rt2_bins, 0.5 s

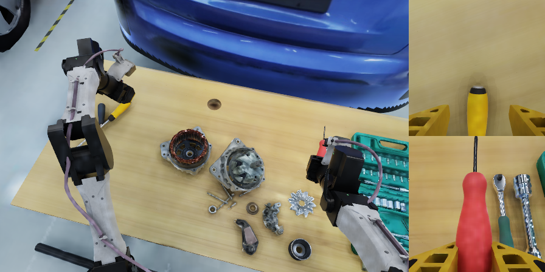R 430 -206 105, 73 -1 -68, -1 -100 0, 21. L 527 454 84, 43 -9 -90, -29 -96 -5, 49. Camera 47 37 824, 46 12 -88, 26 -97 0

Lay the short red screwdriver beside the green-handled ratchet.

0 128 128 118 127 128 128 255 128 128 121 128 128 128 125
